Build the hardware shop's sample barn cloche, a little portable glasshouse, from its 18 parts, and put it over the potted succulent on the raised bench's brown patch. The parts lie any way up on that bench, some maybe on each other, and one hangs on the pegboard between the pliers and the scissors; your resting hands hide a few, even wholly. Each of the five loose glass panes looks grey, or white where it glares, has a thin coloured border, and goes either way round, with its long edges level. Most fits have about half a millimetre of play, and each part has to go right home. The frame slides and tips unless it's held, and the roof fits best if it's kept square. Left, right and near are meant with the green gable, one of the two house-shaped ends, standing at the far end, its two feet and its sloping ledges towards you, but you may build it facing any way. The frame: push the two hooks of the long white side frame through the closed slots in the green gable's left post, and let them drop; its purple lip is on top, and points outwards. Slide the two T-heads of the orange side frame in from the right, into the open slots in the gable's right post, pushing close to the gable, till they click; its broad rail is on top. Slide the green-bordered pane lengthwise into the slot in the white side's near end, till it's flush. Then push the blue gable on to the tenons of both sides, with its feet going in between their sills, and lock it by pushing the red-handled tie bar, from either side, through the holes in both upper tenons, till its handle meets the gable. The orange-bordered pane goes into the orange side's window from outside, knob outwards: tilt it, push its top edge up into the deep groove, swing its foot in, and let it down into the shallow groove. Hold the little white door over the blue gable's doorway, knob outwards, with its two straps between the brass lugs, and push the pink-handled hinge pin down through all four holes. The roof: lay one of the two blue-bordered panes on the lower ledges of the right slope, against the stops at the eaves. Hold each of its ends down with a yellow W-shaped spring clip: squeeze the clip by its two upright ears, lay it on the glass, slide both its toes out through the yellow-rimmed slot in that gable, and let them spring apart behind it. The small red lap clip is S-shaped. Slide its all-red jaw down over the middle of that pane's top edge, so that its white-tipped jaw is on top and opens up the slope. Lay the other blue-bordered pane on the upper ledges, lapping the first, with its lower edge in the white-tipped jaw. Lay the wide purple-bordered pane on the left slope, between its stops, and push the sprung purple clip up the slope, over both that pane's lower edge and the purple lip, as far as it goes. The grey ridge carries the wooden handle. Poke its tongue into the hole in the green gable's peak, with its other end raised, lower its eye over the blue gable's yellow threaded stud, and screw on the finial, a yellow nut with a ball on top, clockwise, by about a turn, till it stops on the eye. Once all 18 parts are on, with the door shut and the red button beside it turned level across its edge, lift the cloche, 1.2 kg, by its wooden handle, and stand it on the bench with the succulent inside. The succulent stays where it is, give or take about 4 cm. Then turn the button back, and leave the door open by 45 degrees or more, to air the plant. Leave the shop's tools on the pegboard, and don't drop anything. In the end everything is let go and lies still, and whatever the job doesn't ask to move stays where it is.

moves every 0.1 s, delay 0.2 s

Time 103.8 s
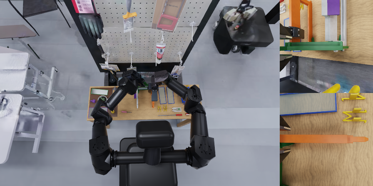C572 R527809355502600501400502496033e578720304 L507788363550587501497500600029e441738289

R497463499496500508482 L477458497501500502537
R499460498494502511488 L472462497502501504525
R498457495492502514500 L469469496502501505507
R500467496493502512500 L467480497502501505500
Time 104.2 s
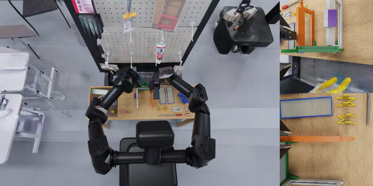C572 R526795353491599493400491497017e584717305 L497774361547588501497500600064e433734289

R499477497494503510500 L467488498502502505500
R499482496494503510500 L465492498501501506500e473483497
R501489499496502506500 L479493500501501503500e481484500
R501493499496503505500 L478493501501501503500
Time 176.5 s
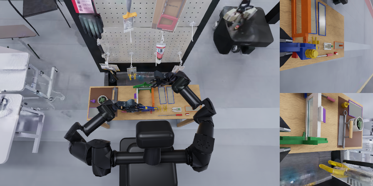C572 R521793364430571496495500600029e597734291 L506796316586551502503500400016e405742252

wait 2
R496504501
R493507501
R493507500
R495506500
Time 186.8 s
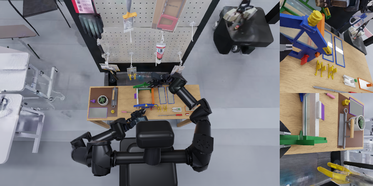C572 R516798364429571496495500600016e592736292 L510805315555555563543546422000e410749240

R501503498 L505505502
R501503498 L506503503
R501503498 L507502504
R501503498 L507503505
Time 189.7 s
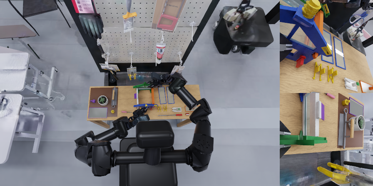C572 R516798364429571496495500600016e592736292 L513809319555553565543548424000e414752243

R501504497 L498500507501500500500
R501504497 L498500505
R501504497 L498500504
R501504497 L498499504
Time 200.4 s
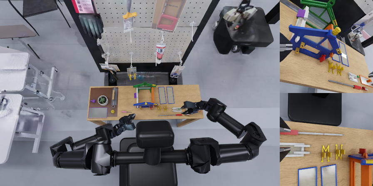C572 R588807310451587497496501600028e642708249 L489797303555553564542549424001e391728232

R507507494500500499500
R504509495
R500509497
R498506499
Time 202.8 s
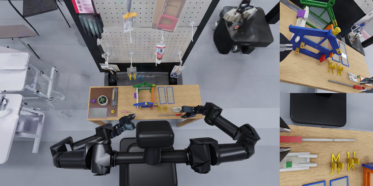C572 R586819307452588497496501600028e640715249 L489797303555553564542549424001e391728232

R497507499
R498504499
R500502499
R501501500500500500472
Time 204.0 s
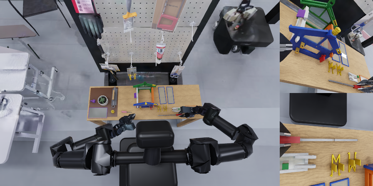C572 R585822308453588497496501600013e639717250 L489797303555553564542549424001e391728233

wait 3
R501490499 L501497503500504503500
R501479500 L502494505500508506500
R499476504 L503488509501512508523
R497478508 L504486510501514509523
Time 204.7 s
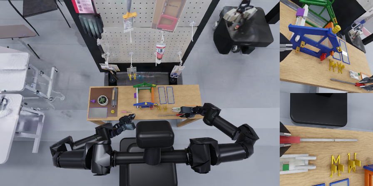C572 R585819306453588497496502600013e640715249 L489796304557556561536550421001e390727234

R494478514 L504485511502515510515
R492476520501500502490 L504486510502515510500
R489478525502500502490 L503488511502514510500
R489483526502499502490 L503489511502514510500
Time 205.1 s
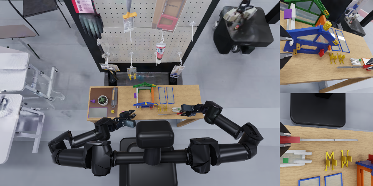C572 R583810310453588496496502600013e641712250 L490791307560565548509554416023e390725240

R489489524 L505490510501514510500
R493494523 L505491510501515510500
R495499522 L504493511502515510500
R497502523 L503495512502514510500
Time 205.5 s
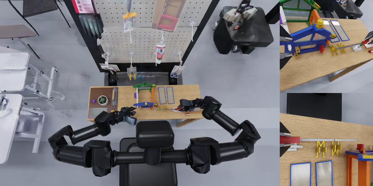C572 R579807319451587497495501600013e639716254 L491788311557575533478553418023e391725248

R499501515 L504496511501514510500
R500498507 L504496511501515510500
R501497503 L504497511501515510500
R500497502 L503498511502514510500
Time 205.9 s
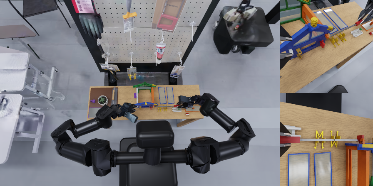C572 R578808324451587497495501600013e637719256 L492786314552582523456549425023e393725254

R500498502 L503499511502514510500
R500498502 L503500511501515510500
R500498502 L503500512501515510500
R500498502 L502500512501514510500e517505520
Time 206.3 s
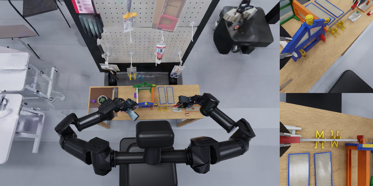C572 R578808324451587497495501600013e637719256 L493786318543589513434541437023e398726263

R500498502 L503502511501514511500e518505520
R500498502 L503502512501514510500
R500498502 L503503511501515510500
L502506511501515511500
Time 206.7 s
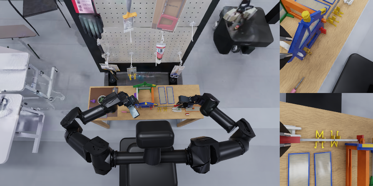C572 R578808324451587497495500600013e637719256 L494787322531595505416530454023e405727273

L503507511501515511500
L502508511501514511500
L502509511501514510500
L502509511501514510500
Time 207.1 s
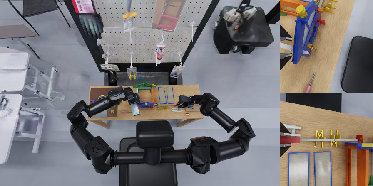C572 R578807324451587497495500600013e637719256 L495790326514599501404514477023e414726283

L501508510501512509500
L501507508501509507500
L500507505501506506500
L501507503501505504500
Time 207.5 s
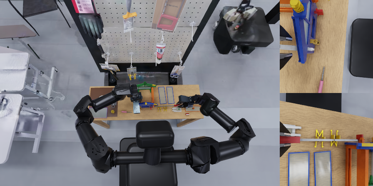C572 R578807324451587497495500600013e637719256 L495793329504600500400504492023e420725289

L501508502500503502500
L500508502
L500507501
L501507499
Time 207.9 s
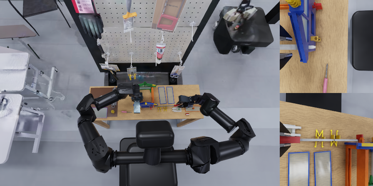C572 R578807324451587497495500600013e637719256 L495796330500600500400500496023e423725290

L501508499
L501506499
L500503499
hold
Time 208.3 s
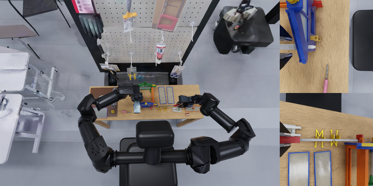C572 R578807324451587497495500600013e637719256 L495798330500600500400500496023e424726290

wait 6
L501506500
L500511500
L499510500
L499508500
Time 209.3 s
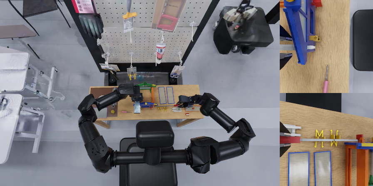C572 R578807324451587497495500600013e637719256 L495801330500600500400500496023e424726290

L500507500
L500506499
L500506500
L500507500
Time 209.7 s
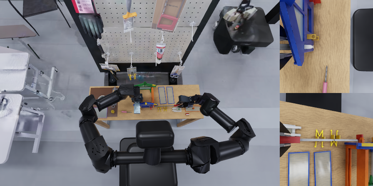C572 R578807324451587497495500600013e637719256 L495803330500600500400500496023e425727290

L500507500
L500504500
hold
L500500500500501500476
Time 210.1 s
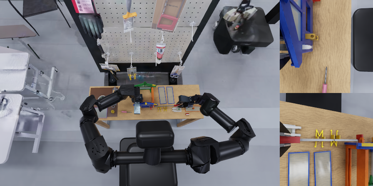C572 R578807324451587497495500600013e637719256 L495806330500600500400500496023e426728290

L500500500500501500476
L500500501500500500487
L500499501500500500488
L500499501500500500488
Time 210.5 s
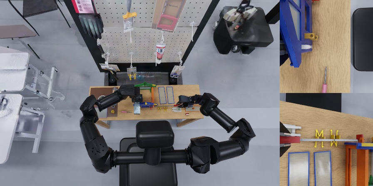C572 R578807324451587497495500600013e637719256 L495806330500600500400500497012e426728290

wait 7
R497500500
R494499501501501499490
R491499501
R491499500
R492500499
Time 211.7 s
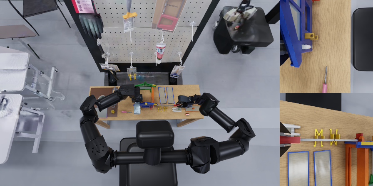C572 R577807324452588499496500600013e637719256 L495806330500600500400500497012e426728290

R492500499
R494500499
R494501499
R493501499
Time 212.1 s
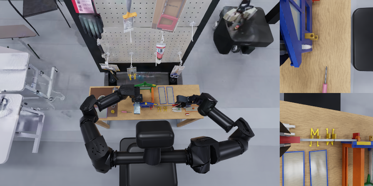C572 R574807324452588499496499600013e636720256 L495806330500600500400500497012e426728290

R494501499
R497501499
hold
hold
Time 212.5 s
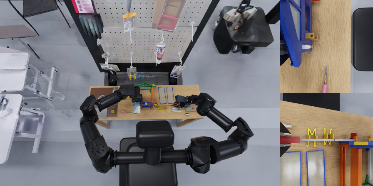C572 R572807324452588499496499600013e636721257 L495806330500600500400500497012e426728290

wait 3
R489500499
R479500500
R473500500
R473499500
R473499500
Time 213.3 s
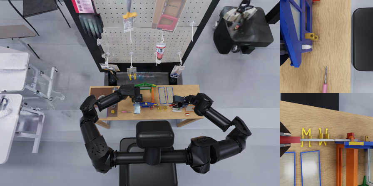C572 R566807324452588499496499600013e634723259 L495806330500600500400500497012e426728290

R473499500
R484499500
R486499501
R484499501
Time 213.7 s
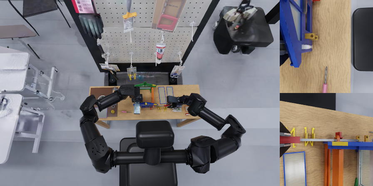C572 R556807323452588499496499600013e631728261 L495806330500600500400500497012e426728290

R482499501
R491499501
R493499501
R492499501
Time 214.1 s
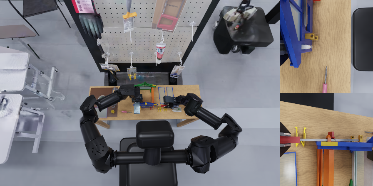C572 R551807323452588498496499600013e628730263 L495806330500600500400500497012e426728290

R491499501
R492499501
R493499501
R492499500
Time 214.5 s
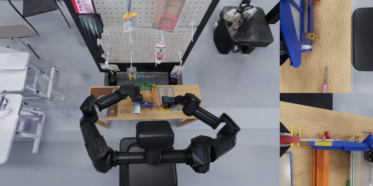C572 R548807323452588498496500600013e627731264 L495806330500600500400500497012e426728290

R494499501
R497499501
Re498504497
Re498504497
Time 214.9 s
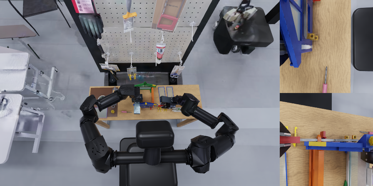C572 R545807323452588499496499600013e626732264 L495806330500600500400500497012e426728290

hold
hold
hold
R497499500500501500490
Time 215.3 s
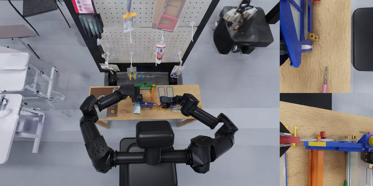C572 R545807323452588499496499600013e625734264 L495806330500600500400500497012e426728290

R494499499500502499490
R493499499
R493500500501500499490
R493500500
R492500500
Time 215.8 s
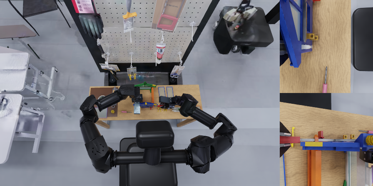C572 R543807323453588500498499600013e624735264 L495806330500600500400500497012e426728290

R492500500
R492500500
R495500500
R498500500
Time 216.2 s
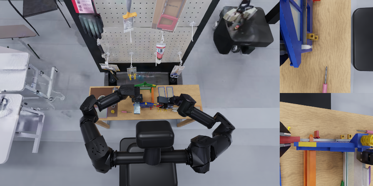C572 R540807323453589500498499600013e623736265 L495806330500600500400500497012e426728290

hold
hold
R497500500 L500501499
R494500499
R493499499 L501501498
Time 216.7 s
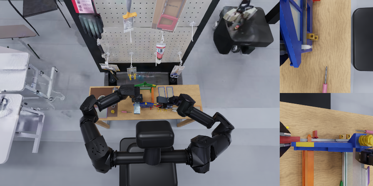C572 R540807323453589500498499600013e622736266 L495806330500600500400500497012e426728290

R494499499 L502501498
R496499499 L501501498
R497499499 L501501498
R497499499 L502501498
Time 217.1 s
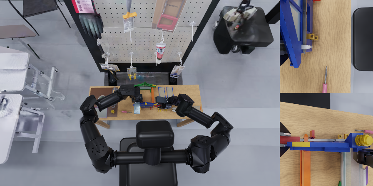C572 R538807323454589500498499600013e621737266 L495806330499600500400499497012e426728290

R497499499 L502501498
R497499499 L501501498
R497499499 L501501498
R497499499 L502501498
R498499499 L502501498
R498499499 L502501498
R498499499 L502501498
R498499499 L502501498
R498499499 L502501498
R498499499 L502501498
R499500500 L501501499
L500500500
R499500500500500500523 L500500500500500500522
R500500500500500500523 L500500500500500500522
R501500500500500500518 L500501500500500500518
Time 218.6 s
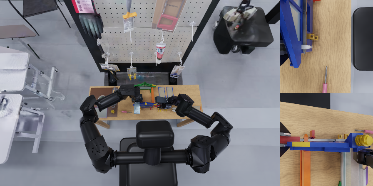C572 R538807322454589500498499600016e621737267 L495806330500600500400500497015e426728290

R503500501 L498501500500500501505
R503501501 L498501500
R503501501 L497501500
R503501501 L497501500
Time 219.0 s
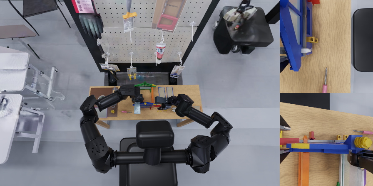C572 R537807322453588500497499600034e621737267 L496806330500600500400500497033e426728290

R503501501 L497501500
R503501501 L497501500
R503501501 L497501500
R502500500 L497501500
R502500500 L498501501
L498501501
R502501500
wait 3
R506491500 L500488500
R511481500 L500476500
R513480501501499498500 L499473502
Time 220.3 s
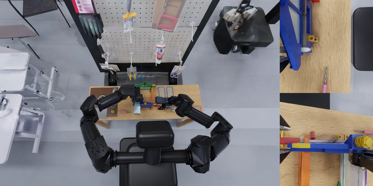C572 R539806322454589500497499600034e622736266 L495805330499600500400499497033e426727290

R512484501502497497500 L497478502
R511489500504496497489 L491479501
R512493498504495496489 L487477502
R517494496506492494493 L482479502
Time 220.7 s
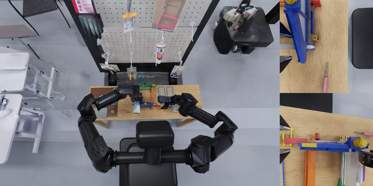C572 R544799322457590501493496600028e627730265 L492794330499600500400499497033e421724290

R521493496508489492500 L481481501
R524494495508488490500 L481487501
R524494495508487490500 L483492502
R524495494509487490500 L490496501
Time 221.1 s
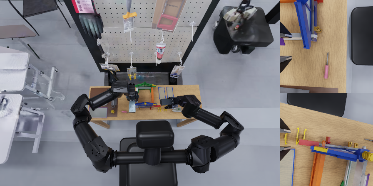C572 R553796321467594506477486596025e632724263 L484788330499600500400499497033e416721288

R525497494509488490500 L498497500
R524499493508487491500 L501498499
R525500494508487490500
R526501495509488490500 Le499493503
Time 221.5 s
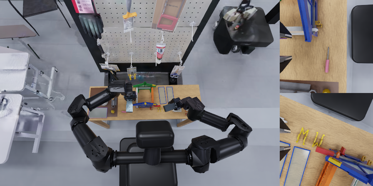C572 R562794320477596513459478588025e637717260 L482788330499600500400499497033e414719287

R525502494508488490500 Le499492503
R525503493508488490500
R524504493508487491500
R525506492508488490500
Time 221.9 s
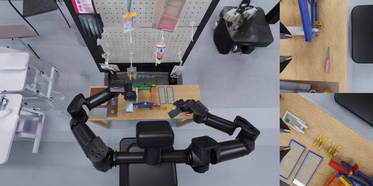C572 R573794320487596525440473575025e641710254 L482788330499600500400499497033e413718288

R526506493508488490500
R524507492508487490500
R526507493508488490500
R526509492507488490500
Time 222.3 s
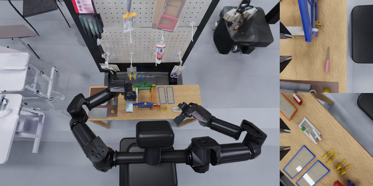C572 R584796318495592538421473555025e644702248 L482787330499600500400499497033e413718288

R527509493508488490500
R526511492508488490500
R526512492507489490500
R526514492507489490500
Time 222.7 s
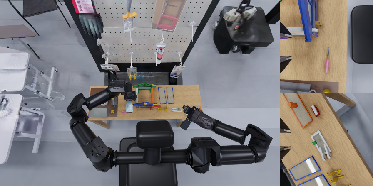C572 R593798318499587549410477538025e645698245 L482787330499600500400499497033e413718288

R527514492508488490500
R527517491508488490500
R527518491508488490500 Le500495502
R525518491507489490500 Le500494502
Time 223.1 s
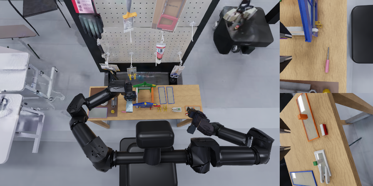C572 R605804317500578563402487516025e645697242 L483787330499600500400499497033e413717288

R522517492506491491500
R513511494503494495500
R509509496501496497500
R508507499503496497500
